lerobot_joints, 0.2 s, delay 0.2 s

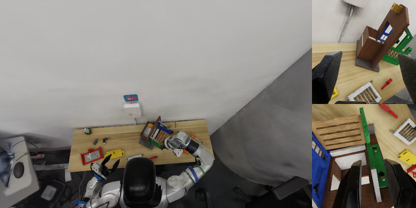R joints -75 -68 50 -18 -76 -78 9, 238 -105 204, 11 31 -94, -79 60 11, 24. L joints 41 56 -10 -17 -62 -35 -32, 161 181 196, 83 -54 -13, -46 -80 38, 63. Camera 30 -40 1205, 43 -2 -90, -1 -100 2
{"right_j1.pos": -75.0, "right_j2.pos": -68.2, "right_j3.pos": 50.4, "right_j4.pos": -18.1, "right_j5.pos": -76.4, "right_j6.pos": -77.6, "right_j7.pos": 9.5, "right_grip.pos": 30, "left_j1.pos": 40.9, "left_j2.pos": 55.7, "left_j3.pos": -9.5, "left_j4.pos": -16.9, "left_j5.pos": -61.8, "left_j6.pos": -35.3, "left_j7.pos": -32.3, "left_grip.pos": 78}

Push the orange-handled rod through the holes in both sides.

{"right_j1.pos": -81.7, "right_j2.pos": -65.0, "right_j3.pos": 56.5, "right_j4.pos": -20.9, "right_j5.pos": -81.9, "right_j6.pos": -79.4, "right_j7.pos": 7.8, "right_grip.pos": 30, "left_j1.pos": 40.9, "left_j2.pos": 55.7, "left_j3.pos": -9.5, "left_j4.pos": -16.9, "left_j5.pos": -61.8, "left_j6.pos": -35.3, "left_j7.pos": -32.3, "left_grip.pos": 79}
